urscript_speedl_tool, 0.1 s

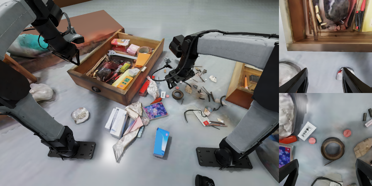R 175 454 398, -4 99 11, 86 -2 51, 85. L -330 328 446, 0 98 20, 89 9 -44, 51. Camera 557, -3 80 60, 100 4 0

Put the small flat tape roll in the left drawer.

speedl(in_tool([-0.049, 0.019, 0.068, 0.03, -0.14, -0.22]), a=5) # right
rq_move(31) # right
speedl(in_tool([0.000, 0.000, 0.000, 0.00, 0.00, 0.00]), a=5) # left
rq_move(121) # left
